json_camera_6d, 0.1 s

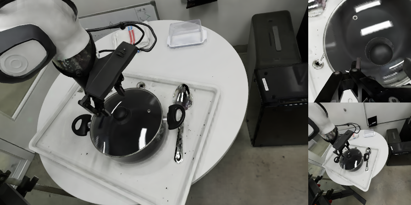R -112 3 564, 27 54 79, -48 79 -38, 68. Camera 615, -27 -54 -79
{"arm": {"position": [-0.112, 0.003, 0.564], "rotation": [0.833, 0.279, -0.478, -0.481, 0.792, -0.377], "gripper": 0.068}}

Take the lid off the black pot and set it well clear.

{"arm": {"position": [-0.112, 0.009, 0.570], "rotation": [0.833, 0.278, -0.478, -0.480, 0.792, -0.376], "gripper": 0.069}}
